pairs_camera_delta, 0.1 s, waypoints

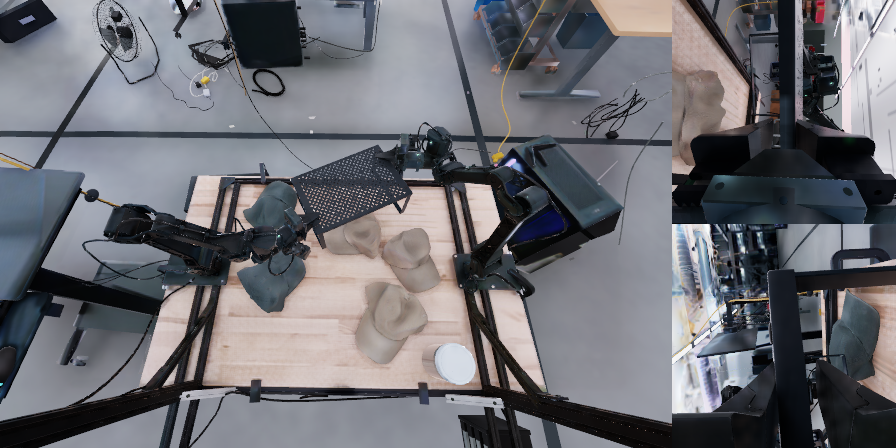R 142 -218 886, -98 -9 16, 10 48 87, 17. L -62 -17 793, 79 -50 36, 10 -48 -87, 19. Camera 927, 0 -43 -90

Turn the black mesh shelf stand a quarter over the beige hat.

R: position x=-10 y=-1 z=+1 rotation rx=+0.3 ry=-1.4 rz=-3.9 grip=-5 | L: position x=+10 y=+13 z=-7 rotation rx=-0.7 ry=+0.6 rz=+0.7 grip=-7
